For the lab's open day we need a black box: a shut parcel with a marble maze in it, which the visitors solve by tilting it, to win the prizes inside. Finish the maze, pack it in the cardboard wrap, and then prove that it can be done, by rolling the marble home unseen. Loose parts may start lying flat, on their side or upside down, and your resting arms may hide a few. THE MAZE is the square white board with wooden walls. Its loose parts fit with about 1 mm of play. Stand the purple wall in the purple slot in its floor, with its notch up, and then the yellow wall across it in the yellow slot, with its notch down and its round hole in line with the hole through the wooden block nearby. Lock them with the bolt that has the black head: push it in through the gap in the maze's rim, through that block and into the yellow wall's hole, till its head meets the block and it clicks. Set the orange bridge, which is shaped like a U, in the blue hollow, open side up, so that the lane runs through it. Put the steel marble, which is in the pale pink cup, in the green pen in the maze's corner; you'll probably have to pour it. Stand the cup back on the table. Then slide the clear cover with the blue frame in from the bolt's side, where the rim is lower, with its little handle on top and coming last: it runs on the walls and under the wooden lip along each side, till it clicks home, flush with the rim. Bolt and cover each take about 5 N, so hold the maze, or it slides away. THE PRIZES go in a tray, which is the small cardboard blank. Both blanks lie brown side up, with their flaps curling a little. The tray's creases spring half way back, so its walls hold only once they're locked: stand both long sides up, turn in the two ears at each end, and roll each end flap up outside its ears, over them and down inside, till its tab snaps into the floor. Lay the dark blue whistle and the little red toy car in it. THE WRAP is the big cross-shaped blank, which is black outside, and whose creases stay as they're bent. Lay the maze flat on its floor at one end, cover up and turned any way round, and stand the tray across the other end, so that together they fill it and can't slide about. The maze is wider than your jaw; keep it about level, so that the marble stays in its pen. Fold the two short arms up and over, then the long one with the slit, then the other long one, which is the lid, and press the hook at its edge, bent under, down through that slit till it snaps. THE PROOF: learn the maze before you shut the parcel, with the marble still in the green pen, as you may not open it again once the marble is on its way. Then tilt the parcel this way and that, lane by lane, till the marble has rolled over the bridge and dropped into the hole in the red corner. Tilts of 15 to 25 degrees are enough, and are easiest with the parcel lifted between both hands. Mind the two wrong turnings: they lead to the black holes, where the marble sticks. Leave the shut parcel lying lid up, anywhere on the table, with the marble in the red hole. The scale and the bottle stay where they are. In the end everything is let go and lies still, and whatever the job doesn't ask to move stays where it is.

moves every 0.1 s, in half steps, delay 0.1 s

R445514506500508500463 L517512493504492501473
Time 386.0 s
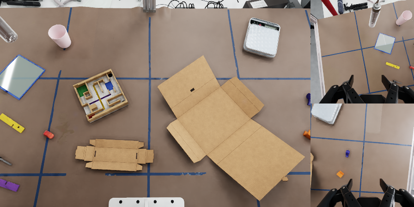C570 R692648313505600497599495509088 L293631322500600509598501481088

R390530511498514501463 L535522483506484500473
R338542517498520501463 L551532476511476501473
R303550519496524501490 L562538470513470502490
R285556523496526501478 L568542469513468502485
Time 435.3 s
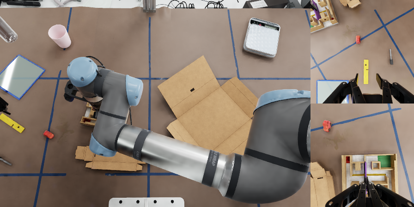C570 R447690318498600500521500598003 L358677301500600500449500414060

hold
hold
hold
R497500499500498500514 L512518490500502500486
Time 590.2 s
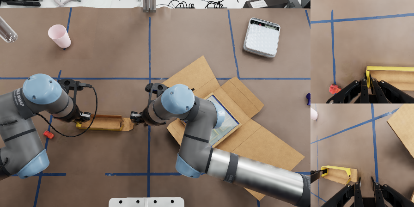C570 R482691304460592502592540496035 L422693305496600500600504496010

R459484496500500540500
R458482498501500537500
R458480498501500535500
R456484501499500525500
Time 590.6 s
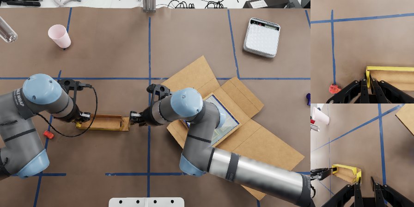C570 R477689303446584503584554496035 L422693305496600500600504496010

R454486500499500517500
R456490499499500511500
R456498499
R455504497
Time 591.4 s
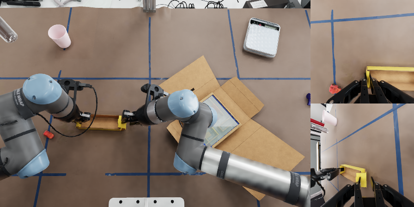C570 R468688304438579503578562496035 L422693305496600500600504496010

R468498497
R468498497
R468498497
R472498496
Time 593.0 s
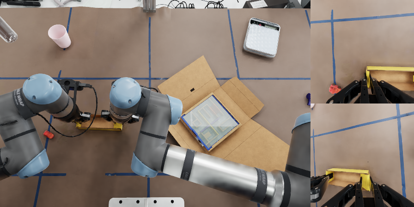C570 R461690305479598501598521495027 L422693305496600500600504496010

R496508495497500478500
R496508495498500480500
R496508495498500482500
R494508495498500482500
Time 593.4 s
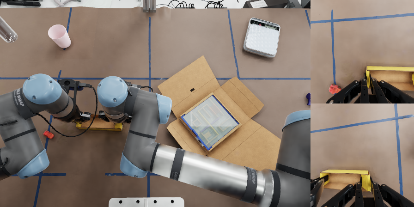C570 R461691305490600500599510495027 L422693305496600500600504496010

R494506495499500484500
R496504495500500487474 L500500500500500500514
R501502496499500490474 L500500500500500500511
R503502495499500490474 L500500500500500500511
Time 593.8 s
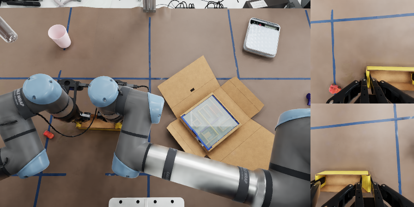C570 R461692305497600500600503495027 L422693305496600500600504496010

R503502495500500492490 L500500500500500500511
R501500496500500494489
R503500495500500494491
R503500495498500494491
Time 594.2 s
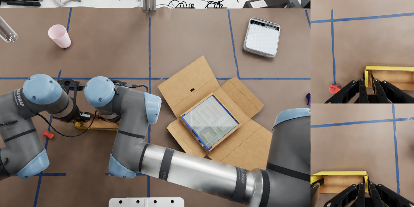C570 R462692305501600500600499495010 L422693305496600500600504496021

R503500495498500494491
R501500496
R500500494
R498500494
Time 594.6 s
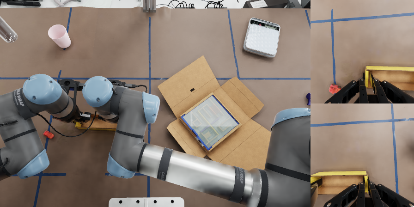C570 R462692304503600500600497495010 L422693305496600500600504496021

R498500494
R498500494
R496500495
hold
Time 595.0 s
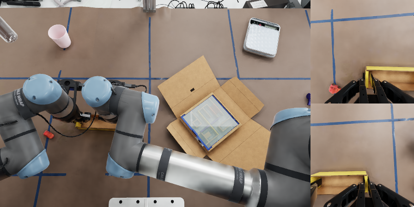C570 R462692304503600499600497495010 L422693305496600500600504496021

hold
hold
hold
hold
R501500502500500500514
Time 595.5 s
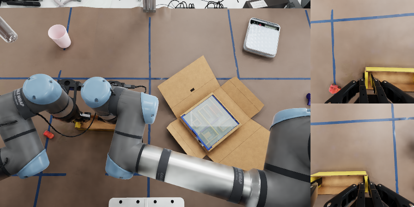C570 R462692304503600499600496495010 L422693305496600500600504496021

R501500502500500500511
R501500502500500500511
R501500502500500500511
hold
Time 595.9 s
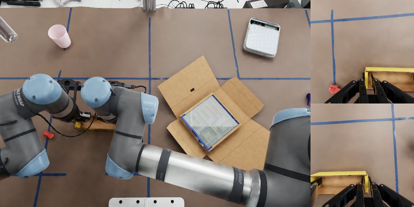C570 R462692304503600499600497495020 L422693305496600500600504496021

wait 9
R500474500 L498474501
R500448500 L496448499
R500422500 L496424499
R502406499 L492408500
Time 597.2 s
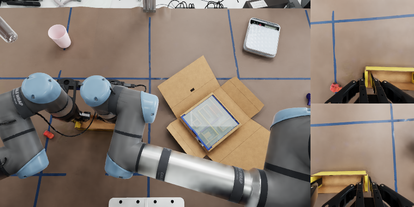C570 R462691304503600499600497495021 L422692305496600500600504496021

R502426499 L494424500
R504448499 L496446499
R521424502500500500525 L476464489500476500525
R541390504500502500525 L457476478501454497525
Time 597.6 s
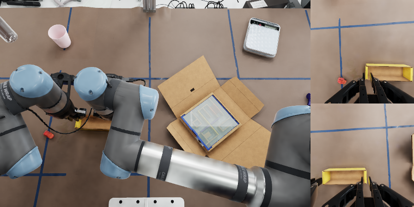C570 R462681304503600499600497495021 L422682305496600500600504496021

R578378509500502500525 L439480466501432497525
R611380514500504500524 L427482460501416497525
R650410518500504500510 L421482455501408497512
R681440523 L419482454501406497500
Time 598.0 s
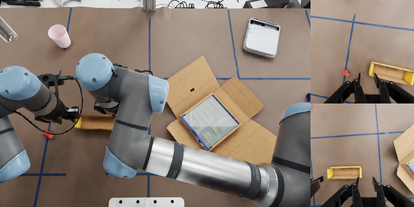C570 R469667305503600499600497494046 L415679301497600500598503520046

R705466527500504500500 L416482453501404497500
R720482528 L416482453503404495500
R726492528501504502500 L416482453503402495500
R731496529 L416482453503402495500
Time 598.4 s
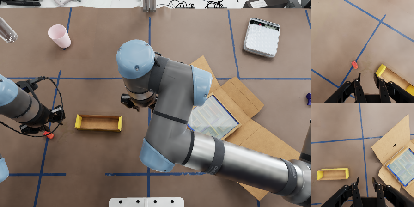C570 R492661308503600499600497493046 L405677296498600499582502557045

R733498528501504502500 L437486465501426497500
R733500528 L457490476501450497500
R733500528500506500500 L475494487500472500500
R733500528 L487496493500486500500
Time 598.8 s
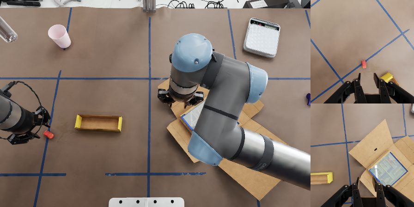C570 R516661312502600500600498491046 L397676291500600500561500580045

R733498528 L495496497500494500500
R731498529500504500500
R731498529501504502500
R730498527
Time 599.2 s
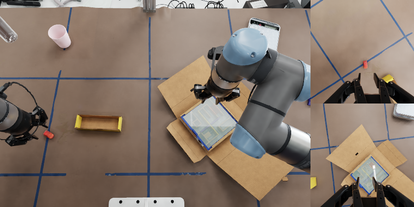C570 R547661316502600500599498489046 L396675291500600500556500583045

R732500526501504502500
R732500526
R732500526500504500500
R732500526500506500500
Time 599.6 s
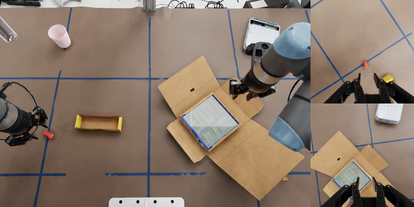C570 R571661320501600500599499488046 L396675291500600500555500583045

R730498527
R733500528
R733500528499504503500
R733500528
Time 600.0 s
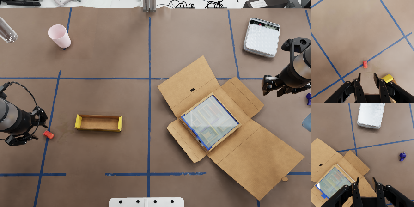C570 R602660324501600500599499486046 L396675291500600500556500583045

R732502526499504503500
R732502526
R725514524500506500500
R717526525
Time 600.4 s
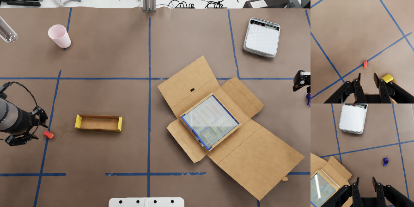C570 R627660327500600500599500485046 L396675291500600500556500583045

R693564520500506500500
R669598517
R621588511
R579566505
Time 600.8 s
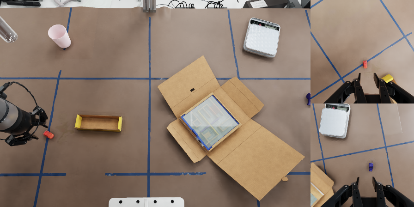C570 R653667331500600500598500482046 L396675291500600500556500583045

R544540501
R522520497
R511510496
R506506498
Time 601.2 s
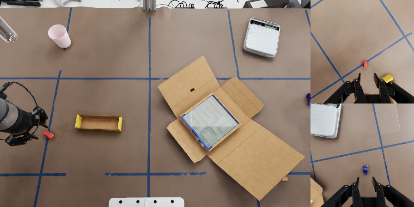C570 R661673332500600500598500482046 L396675291500600500556500583045

R503502497
hold
hold
hold
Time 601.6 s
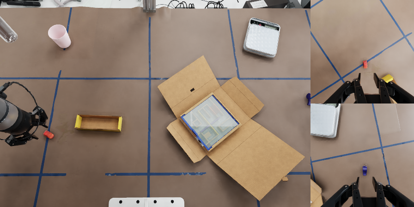C570 R661673331500600500598500482046 L396675291500600500556500583045

hold
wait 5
R502522514501496502494 L487522504500490500494
R502542527501492502494 L476542510500480500494
R502566527501492502494 L476564510500480500494
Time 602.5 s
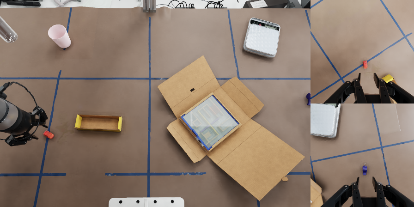C570 R661673331500600500598500482046 L396675291500600500556500583045

R500582521500494500490 L481580508500484500490
R500592513 L489592505500490500500
R500598506 L495598504
R499582504 L501582502
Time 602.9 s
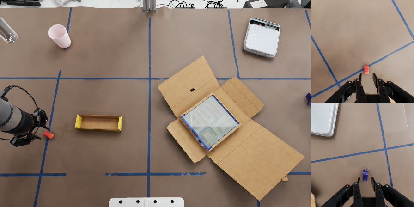C570 R661682334500600500599500484038 L393684292500600500549500587038

R499564503 L500564500
R501542502 L502540499
R500526500 L502524499
R500514500 L503512501
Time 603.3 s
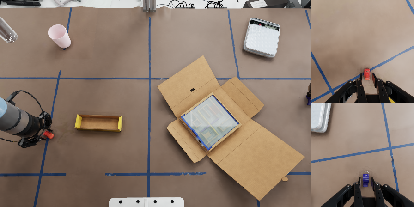C570 R661691335500600500599500485036 L393693292500600500548500588035

R500508500 L503506501
R498504501
hold
hold
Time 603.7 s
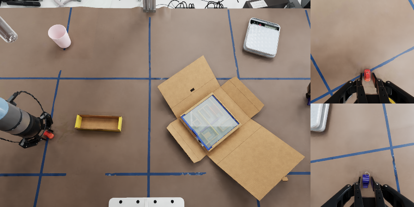C570 R661692334500600500599500485036 L393694292500600500548500588035

hold
R501500502500500500465 L500500500500500500465
R500500500500500500465 L500500500500500500465
R500500500500500500465 L500500500500500500465
hold
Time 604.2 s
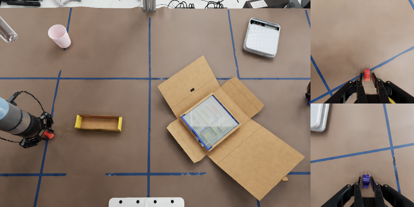C570 R661692335500600500599500485029 L393694292500600500548500588029

R500500500500500500478 L500500500500500500478
R500500500500500500478 L500500500500500500480
R500500500500500500479 L500500500500500500480
L500500500500500500480
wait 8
R500452500 L503460501500504500490
R500406500 L507418502500508500490
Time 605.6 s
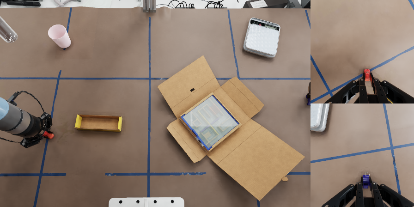C570 R661692335500600500599500485022 L393694292500600500548500588020

R500362500 L530398508500530500490
R501332497 L549390516500552500490
R475324493501488502490 L579416524500574500490
R450322486501476502490 L604442533500588500490
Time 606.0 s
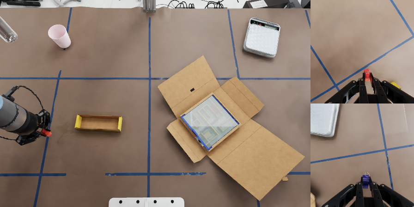C570 R661681335500600500599500485022 L395685292500600500554500584020

R399364477501464502490 L623466537500596500490
R356404469501454502490 L632480541500600500490
R321444461501448502490 L636490542500602500490
R297472458501444504490 L639496543500604500490
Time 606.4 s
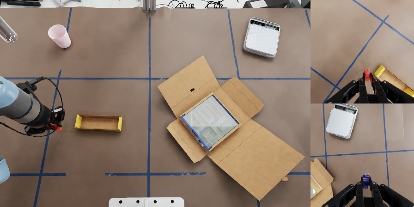C570 R651661333499600500600501498022 L410678297500600500584500554020

R286486457501444504490 L638506541500604500490
R278492458501442504490 L638514541500604500490
R275496457501442504490 L604514531500578500490
R274498455501442504490 L572512522500554500490
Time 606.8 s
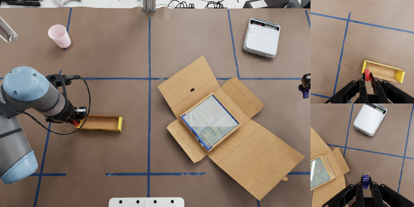C570 R629658329498600500598502518022 L424679302500600500598500519020

R274498455501442504490 L541508512500530500490
R274498455501442504490 L521504506500516500490
R274498455501442502490 L509502501500508500490
R274498455503442501490
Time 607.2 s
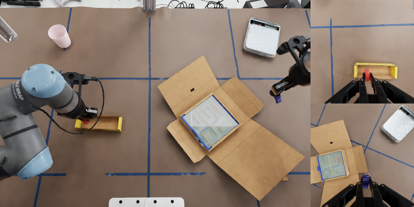C570 R602658324497600500591503542022 L433680304500600500600500497020

R273498455503442501490
R273498455503442503490
R273498455503444503490
R274498455503444503490
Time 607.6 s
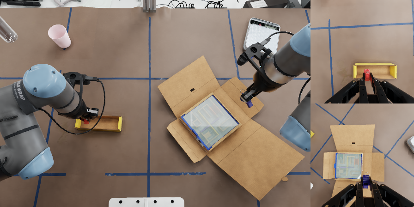C570 R575658319496600500578503562022 L433680304500600500600500495020

R274498455503444503490
R274500455503442503490
R274500455503442503490
R275500457503442503490
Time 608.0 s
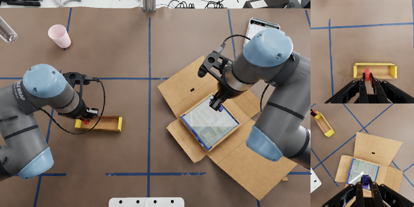C570 R547658314495600500561503579022 L433680304500600500600500495020

R275500457503442503490
R275498457505442503490
R280508457505442503490
R286516457505442503490
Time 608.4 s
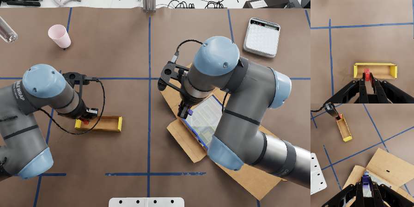C570 R517658308493600500537502593022 L433680304500600500600500495020

R308552461505442503490
R328584465505442503490
R377576475503456501490
R419558483503470501490
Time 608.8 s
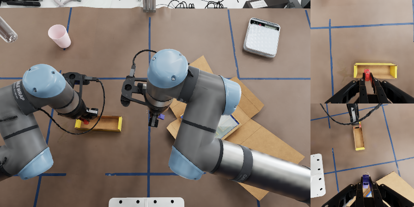C570 R493664304492600500514501599022 L433680304500600500600500495020

R457534490500484500490
R477518494500492500490
R489508497
R495504497
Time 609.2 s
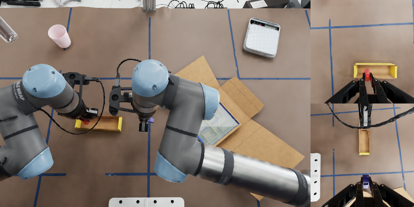C570 R486669302492600500505500600022 L433680304500600500600500495020

hold
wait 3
L497508499
L494516495
L494534495
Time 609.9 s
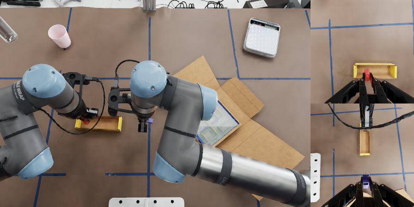C570 R486670302492600500504500600022 L433680304500600500600500495020

L494550494
L494564495
L495570497
L497562497
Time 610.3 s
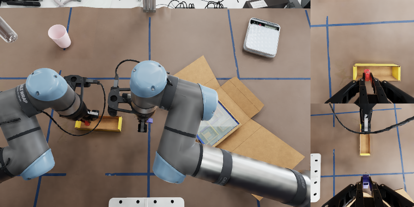C570 R486669302492600500504500600022 L433685304500600500600500495020

L497552499
L499536498
L499522498
L499512498500500500514
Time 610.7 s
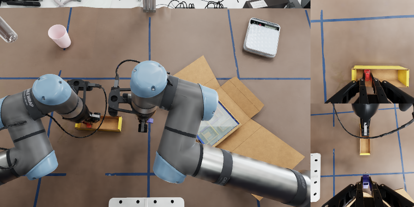C570 R486669302492600500504500600022 L433691304500600500600500495020

L499506498500500500510
L499504498500500500510
L499502498498500501510
L499502498498500501507
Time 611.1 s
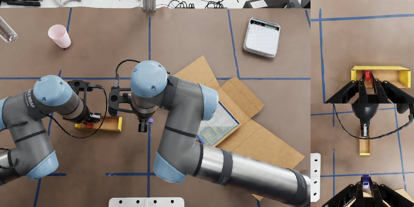C570 R486669302492600500504500600022 L433692304500600500600500495027

hold
hold
hold
hold
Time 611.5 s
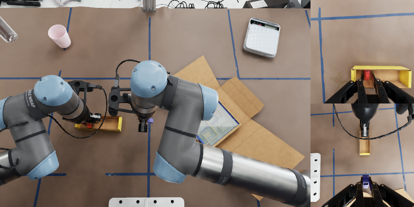C570 R486669302492600500504500600022 L433693303500600500600500495030

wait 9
L500472500
L500446500
L498420501
L498402501
L497420499
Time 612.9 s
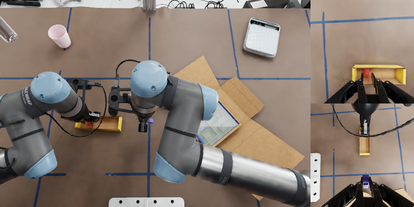C570 R486669302492600500504500600022 L433687304500600500600500495030

L497444499
R446510502 L456456501500500500470
R395520505 L413462502500500500470
R345530506 L371458504500500500470
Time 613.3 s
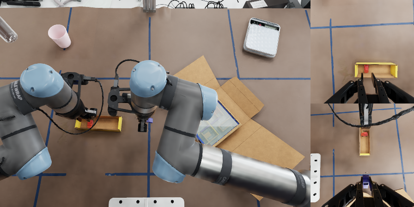C570 R484670302492600500504500600022 L431679304500600500600500495030

R311536506 L345456506
R295538507 L332452506500500500483
R289540507 L326452506
R338540504 L367462503
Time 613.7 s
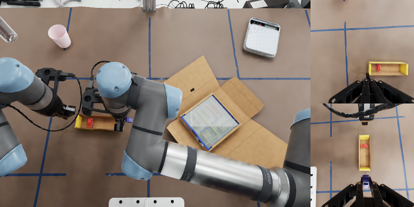C570 R464674303492600500504500600022 L414674305500600500600500495000

R389540501 L408474501
R437550499 L449484499
R468560497 L475492499
R485556498 L489496499
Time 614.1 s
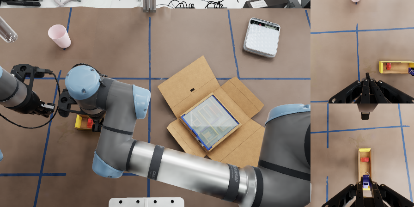C570 R448679304492600500504500600022 L401671305500600500600500495000

R493548498 L496498499
R497532499
R497520499
R499512498500500500514
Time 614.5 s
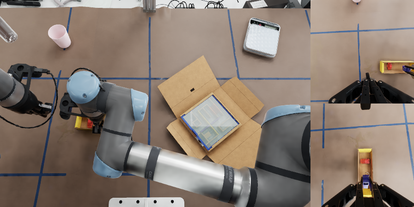C570 R447685304492600500504500600022 L400670305500600500600500495000

R499506498500500500507
R499504498500500500507
R499502498500500500507
hold
